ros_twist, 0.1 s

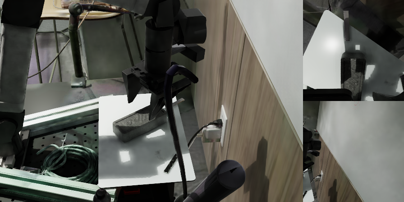R 303 33 120, -4 -1 -100, 57 -82 -2, 73. Camera 272 -628 674, 6 77 -63, 100 -8 0

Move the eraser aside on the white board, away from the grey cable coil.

twist: {linear: {x: 0.000, y: 0.000, z: 0.000}, angular: {x: 0.02, y: 0.03, z: -0.02}}
gripper: {position: 0.074}
